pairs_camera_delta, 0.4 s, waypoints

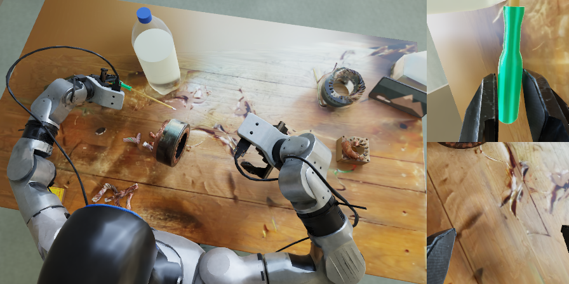R 88 13 603, -38 -5 92, 56 -81 19, 81. L -278 -171 781, 37 -34 86, -34 82 47, 16. Camera 797, 0 -30 -95

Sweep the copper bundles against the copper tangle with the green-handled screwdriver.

R: position x=+1 y=+0 z=+1 rotation rx=-0.2 ry=-0.1 rz=+0.2 grip=+1 | L: position x=-32 y=+21 z=+26 rotation rx=-6.5 ry=-3.9 rz=+1.5 grip=-16
